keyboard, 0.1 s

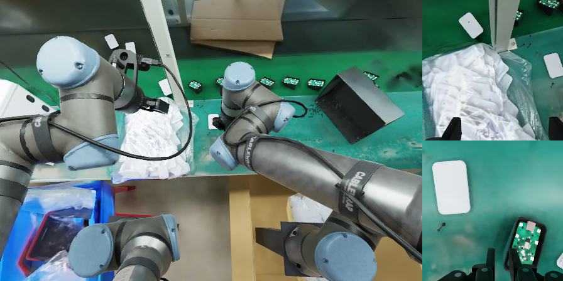R 55 697 319, 0 100 0, 100 0 -3, 18. L -196 509 312, 7 94 34, 98 0 -20, 88. Camera 765, -2 93 37, 100 2 0

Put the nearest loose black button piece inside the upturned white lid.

R> a13 f1 w3 e7 L> x1
